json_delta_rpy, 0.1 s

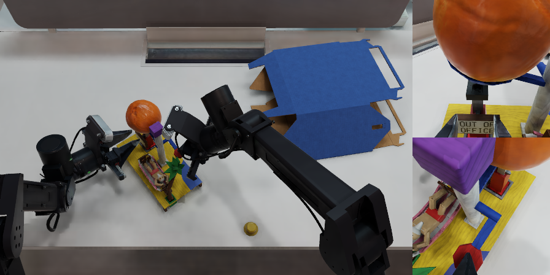R 438 72 115, 20 63 -75, 96 -29 0, 0. L 482 197 97, 63 -76 -16, -77 -64 2, 31. Camera -3 10 867, 53 1 -85, 1 -100 -1

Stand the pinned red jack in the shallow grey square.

{"right": {"position": {"x": -0.1, "y": 0.1, "z": 1.0}}, "left": {"position": {"x": -2.0, "y": 4.2, "z": 1.2}, "grip": 0.36}}
